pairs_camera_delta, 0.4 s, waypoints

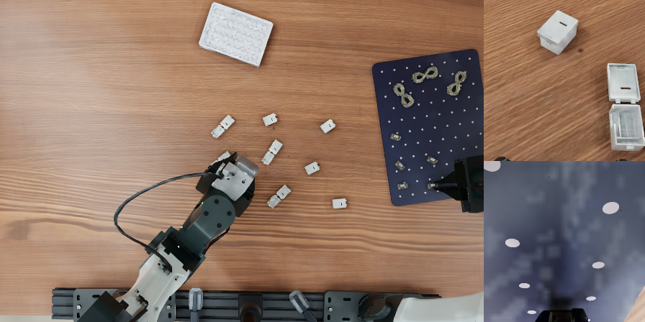R 402 49 869, -44 9 90, 13 99 -4, 10. L 2 6 852, 46 -68 57, 83 56 -1, 34. Camera 894, -1 0 -100

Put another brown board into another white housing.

R: position x=-73 y=-24 z=-40 rotation rx=+3.8 ry=+1.1 rz=-11.5 grip=-4 | L: rotation rx=+0.1 ry=+0.0 rz=+0.0 grip=-1
